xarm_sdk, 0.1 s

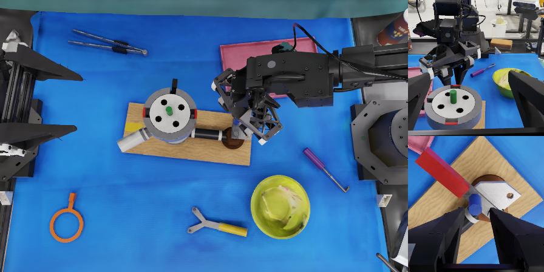R 33 -88 102, 0 -4 -100, -77 -63 2, 23. L -6 179 303, -1 -100 -1, -100 1 3, 67. Camera -129 7 668, 21 -3 -98, 1 -100 3
right.set_servo_cartesian([33.2, -88.1, 101.6, 178.6, -1.5, -50.7])
right.set_gripper_position(290)
left.set_servo_cartesian([-6.3, 179.1, 303.2, 111.6, -88.1, -22.2])
left.set_gripper_position(850)

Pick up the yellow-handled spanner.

right.set_servo_cartesian([33.9, -85.9, 119.7, 179.1, -0.9, -50.7])
right.set_gripper_position(305)
left.set_servo_cartesian([-6.3, 179.1, 303.3, 111.2, -88.2, -21.9])
